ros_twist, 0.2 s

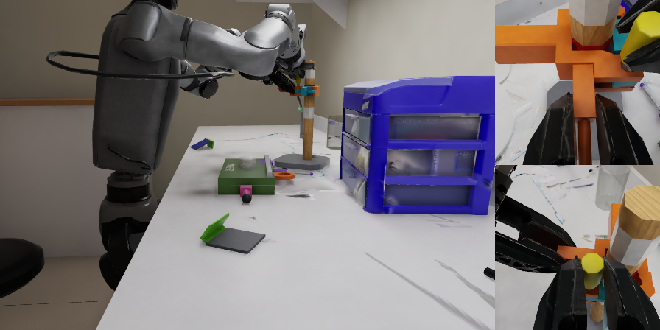R 348 124 232, 42 79 -45, 88 -47 1, 12. L 345 159 197, 67 -45 -59, -57 -82 -1, 12. Camera 85 -795 208, 14 97 -21, 99 -14 0

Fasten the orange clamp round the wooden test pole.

right_twist: {linear: {x: 0.003, y: 0.001, z: -0.026}, angular: {x: 0.00, y: 0.00, z: 0.00}}
right_gripper: {position: 0.000}
left_twist: {linear: {x: 0.000, y: 0.000, z: 0.000}, angular: {x: 0.00, y: 0.00, z: 0.00}}
left_gripper: {position: 0.000}
